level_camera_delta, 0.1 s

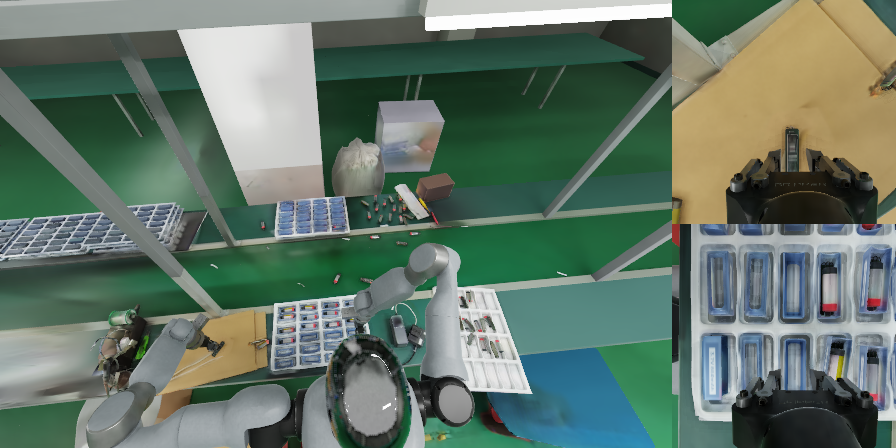R 62 1267 406, -10 100 -1, -10 0 100, 34. L -572 1256 341, 7 99 13, 88 -1 -47, 30. Camera 1298, -2 77 64, 100 3 0

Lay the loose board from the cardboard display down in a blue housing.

R502500501500500500506 L500502500500500500499
